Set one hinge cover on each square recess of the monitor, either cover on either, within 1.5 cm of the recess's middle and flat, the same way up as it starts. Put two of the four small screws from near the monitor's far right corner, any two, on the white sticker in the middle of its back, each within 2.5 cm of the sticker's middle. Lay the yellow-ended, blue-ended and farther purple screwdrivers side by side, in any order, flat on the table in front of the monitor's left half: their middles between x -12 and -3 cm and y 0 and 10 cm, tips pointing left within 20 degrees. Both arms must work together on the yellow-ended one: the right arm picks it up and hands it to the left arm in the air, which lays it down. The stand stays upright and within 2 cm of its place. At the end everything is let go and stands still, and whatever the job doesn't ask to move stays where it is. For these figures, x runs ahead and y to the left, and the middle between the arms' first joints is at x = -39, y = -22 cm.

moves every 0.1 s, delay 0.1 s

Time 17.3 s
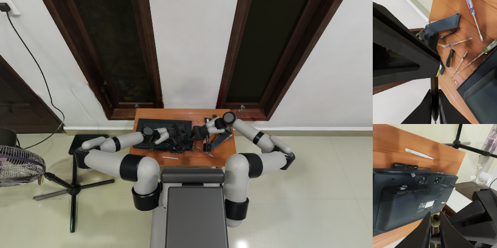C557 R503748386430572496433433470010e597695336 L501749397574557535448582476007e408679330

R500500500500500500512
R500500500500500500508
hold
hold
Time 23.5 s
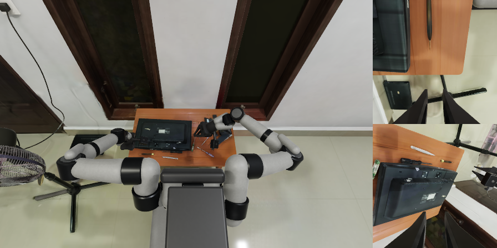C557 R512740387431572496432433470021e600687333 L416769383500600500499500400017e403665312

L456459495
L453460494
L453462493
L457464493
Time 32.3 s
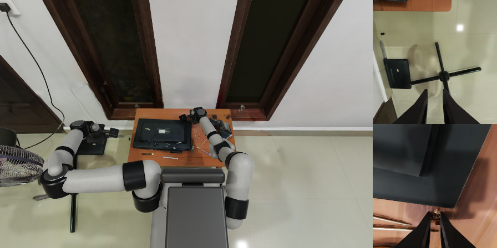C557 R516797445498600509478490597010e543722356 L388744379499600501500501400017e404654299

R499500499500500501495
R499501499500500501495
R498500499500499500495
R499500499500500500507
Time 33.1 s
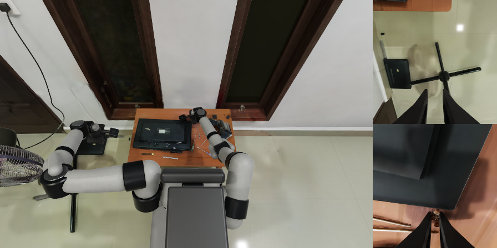C557 R515797445497599510478490597009e543722355 L388744379500600501500501400017e404654299

hold
hold
R499491500
R498481500
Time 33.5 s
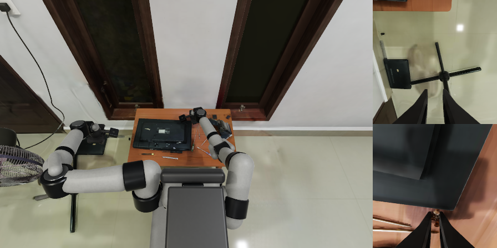C557 R515796444498599510478490597009e544722355 L388744379500600501500501400017e404654299

R492468503
R488461504
R480460505
R476459507
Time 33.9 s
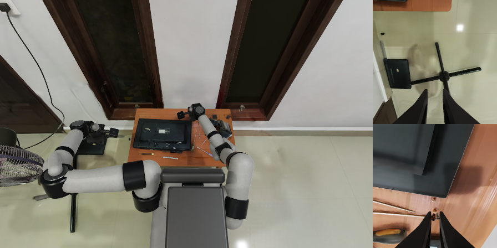C557 R511784445498600509478491597009e545722355 L388744379500600501500501400017e404654299

R484475505
R489488503e500491505
R498497501e503494503
R504500502
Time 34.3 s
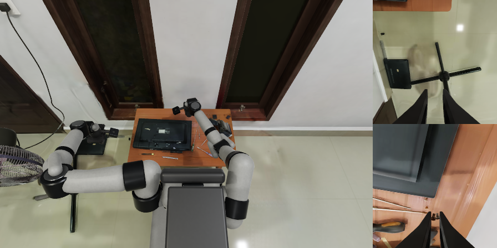C557 R505777445497600509477491597009e543719357 L388744379500600501500501400017e404654299

R504500503
R502499503
R501498503
R501498503
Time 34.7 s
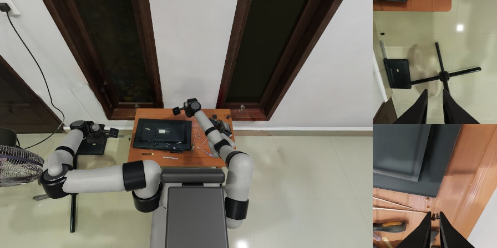C557 R506778445498600509477491597009e544719357 L388744379500600501500501400017e404654299

R501498502
R501498502
R500498502
R500498502
R500498502
R500498502
R500498502
R499498502
R500499502
hold
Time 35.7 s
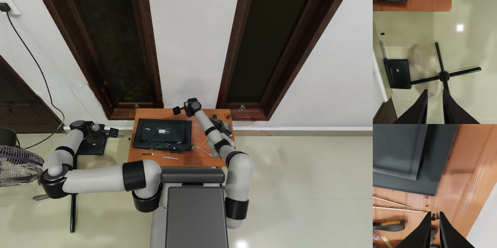C557 R506777446498600509478490597009e544719357 L388744379500600501500501400017e404654299

hold
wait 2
R484501495500493500500e497500500
R445502481500478500500e489497500
R406505459500462500500e480494500
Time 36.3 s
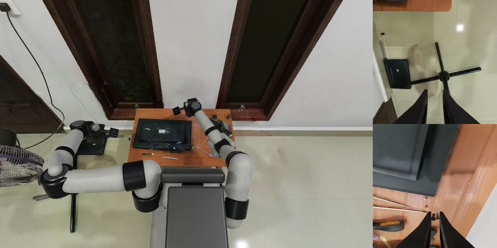C557 R501779443498600509467491594009e542718357 L388744379500600501500501400017e404654299

R385502441500453502500e474493500
R404500440501458501500e476492499
R443501458501473500500e484494499
R479502482500489500500e493497500
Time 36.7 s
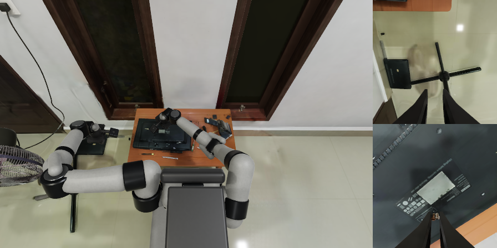C557 R460779420491599506421489561009e534716357 L388744379500600501500501400017e404654299

R500502498
R502502500
hold
hold
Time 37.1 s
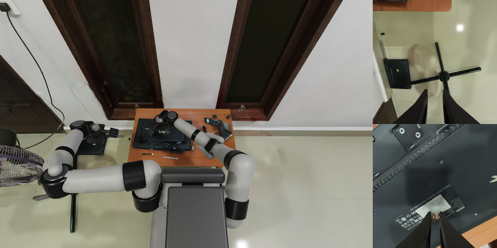C557 R461780420491599506421490561009e533715357 L388744379500600501500501400017e404654299

hold
hold
R500501499
R501503500
R500504500
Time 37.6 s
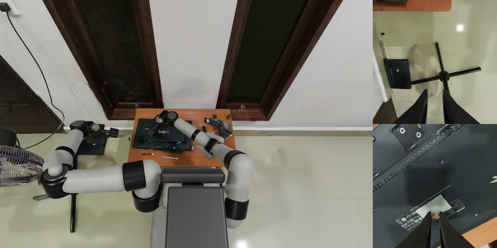C557 R461780420491599506421489560009e533715357 L388744379500600501500501400017e404654299

R501505500
R500505500
R500505500e499494502
R501504500e499493502
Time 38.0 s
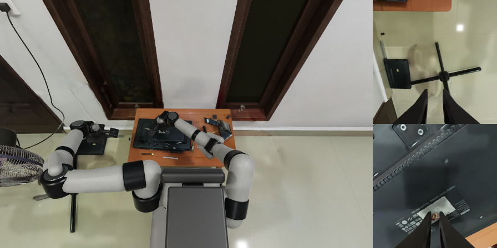C557 R462783420491599505421490560009e533715357 L388744379500600501500501400017e404654299

R500501501
R500501502500501500514
R501502500500501500508
hold
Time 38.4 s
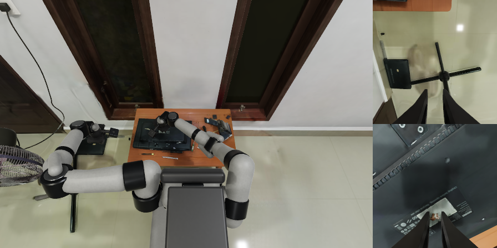C557 R462783420491599506421490560018e533713358 L388744379500600501500501400017e404654299

hold
hold
hold
R500490499
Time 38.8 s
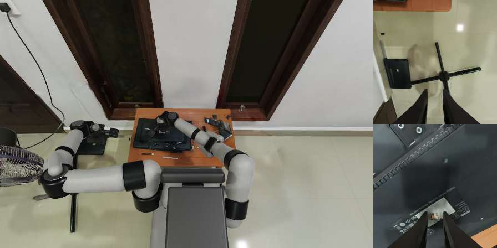C557 R461782420491599506421489560017e534713358 L388744379500600501500501400017e404654299

R502481500
R511472499
R520465500
R529464500e534483506
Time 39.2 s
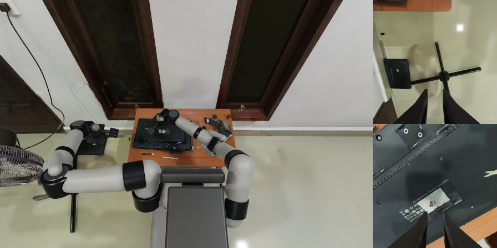C557 R463772420489599506421488560017e540711358 L388744379500600501500501400017e404654299

R535465499e538477506
R539467501500500497500
R539470501
R525484501
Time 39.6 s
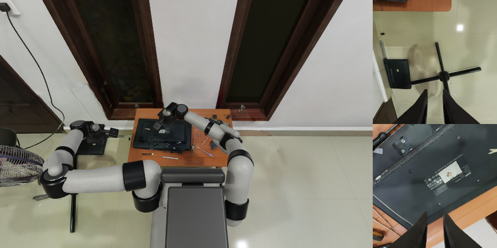C557 R475758418490599506420489559017e552706360 L388744379500600501500501400017e404654299

R512496501e508490501
R503501500e501492502
hold
R502500503
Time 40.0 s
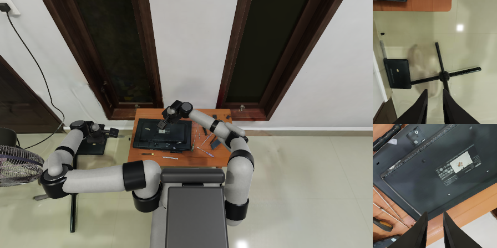C557 R478757419492600505420490559017e556703360 L388744379500600501500501400017e404654299

R501500502
R501500502
hold
hold
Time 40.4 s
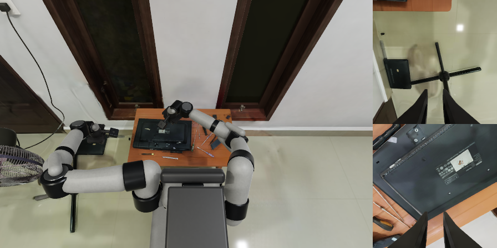C557 R479758419492600505420491560017e556703360 L388744379500600501500501400017e404654299

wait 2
R508505502e506502498
R529519507501502501500e519508493
R556537510e535514486
R585556506500503499500e549518477
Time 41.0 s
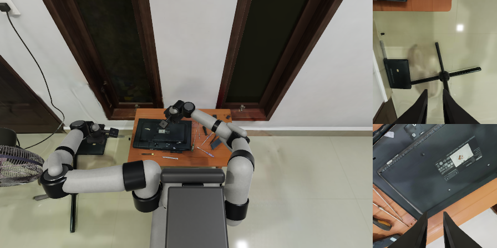C557 R487762422489599507421487560017e563705357 L388744379500600501500501400017e404654299

R597562497499503498500e554517470
R598559487e552513467
R589550480e546507467
R572538476499499498500e536503471
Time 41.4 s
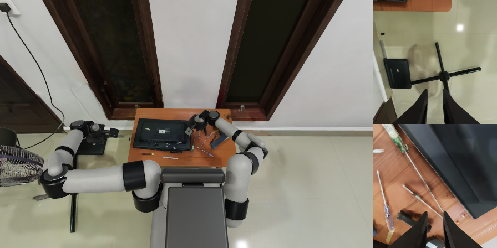C557 R524785419490599507424488563017e580710347 L388744379500600501500501400017e404654299

R545523482e522501481
R516508491e508501492
R499499497
R497498500
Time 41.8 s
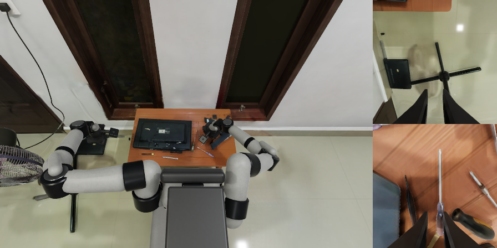C557 R536791414491599505424490564017e588710341 L388744379500600501500501400017e404654299

hold
hold
hold
R497499500
R496500502
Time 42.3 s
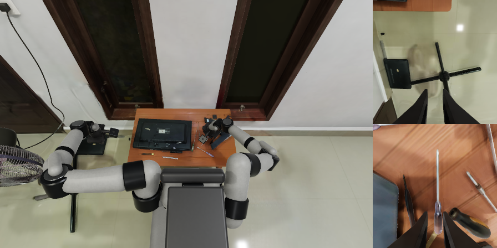C557 R536791414492599506423490563017e588710341 L388744379500600501500501400017e404654299

R496505502
R498510500
R501513499
R500515498499499499500
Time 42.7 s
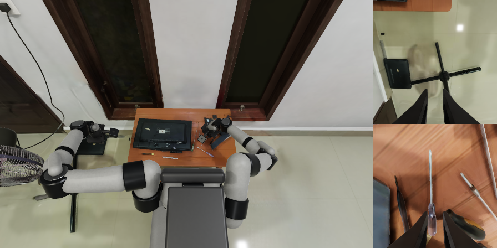C557 R535793415491599507423489563017e586712341 L388744379500600501500501400017e404654299

R500512498
R500508499
R500505499
R501505499
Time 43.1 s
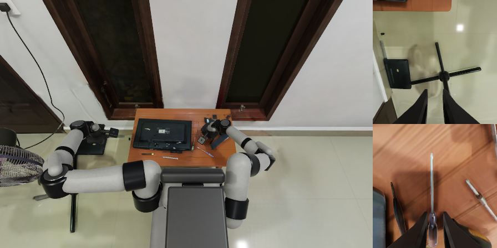C557 R535796415492599506422490562017e585713342 L388744379500600501500501400017e404654299

R501504498499500500495
R501503498499500500495
R501502498500500500494
R500502498500500500495
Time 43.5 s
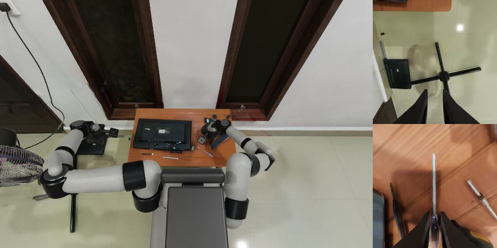C557 R535797415492599506422490562010e585713342 L388744379500600501500501400017e404654299

R500503498499500500495
R501503498499500500495
R501502498499500500495
R501502498499500500495
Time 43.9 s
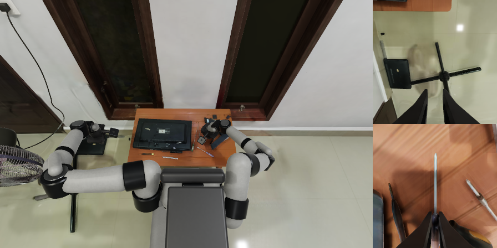C557 R535797415492599506423490562008e585713342 L388744379500600501500501400017e404654299

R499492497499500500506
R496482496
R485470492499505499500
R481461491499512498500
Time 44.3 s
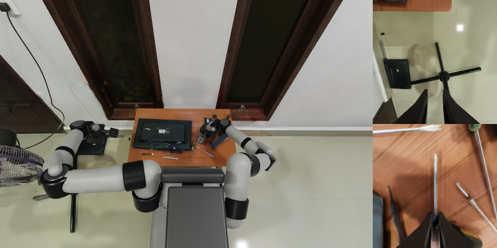C557 R531790415491599507425489565003e586712342 L388744379500600501500501400017e404654299

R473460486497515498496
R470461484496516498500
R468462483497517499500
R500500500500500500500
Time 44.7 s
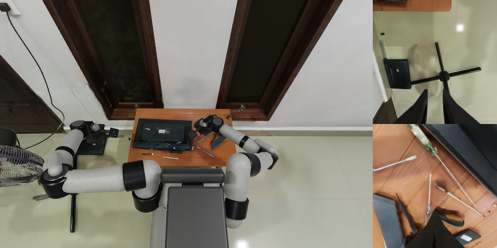C557 R521774410495600506443492582000e587709342 L388744379500600501500501400017e404654299

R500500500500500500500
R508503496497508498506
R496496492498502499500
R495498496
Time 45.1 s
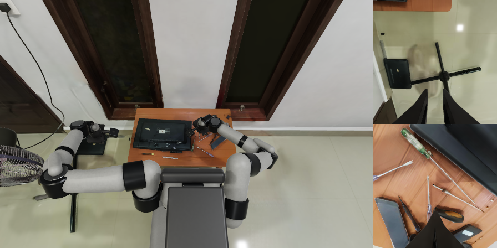C557 R521774411494600507444491582000e586709342 L388744379500600501500501400017e404654299

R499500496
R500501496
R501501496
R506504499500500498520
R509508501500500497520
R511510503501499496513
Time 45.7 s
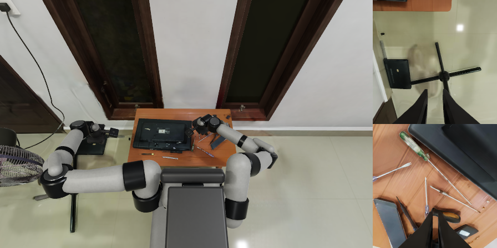C557 R521774412495600507443491582017e586709343 L388744379500600501500501400017e404654299

R513511504502500496500
R512510505502500497500e501493502
R512510505502500497500e500493502
R511507505501500497500
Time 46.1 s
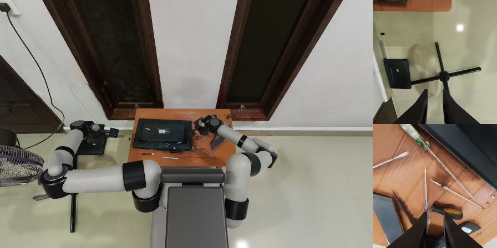C557 R525779414500599510443491581018e586708343 L388744379500600501500501400017e404654299

R510506505501500497500
R512508506502500496500
R512509507502500496500
R512510506502500497500
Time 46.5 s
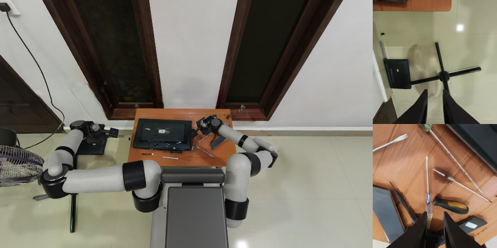C557 R530781417504599513443492582018e586707343 L388744379500600501500501400017e404654299

R511510505502500497500
R510509503502499497500
R509510502501499497500
R506508500
